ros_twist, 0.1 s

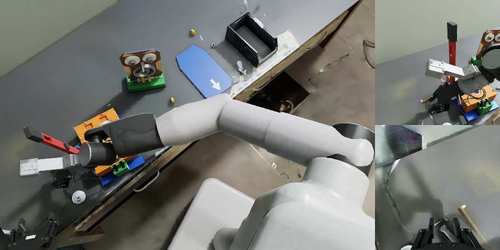R 613 105 61, 54 45 -71, 64 -77 0, 32. L 508 195 230, 56 -66 -50, -76 -65 0, 63. Camera 193 22 965, 16 -28 -95, -87 -49 0

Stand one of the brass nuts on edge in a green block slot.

right_twist: {linear: {x: -0.130, y: 0.041, z: 0.171}, angular: {x: -0.02, y: -0.05, z: -0.17}}
right_gripper: {position: 0.032}
left_twist: {linear: {x: 0.000, y: 0.000, z: 0.000}, angular: {x: 0.00, y: 0.00, z: 0.00}}
left_gripper: {position: 0.064}
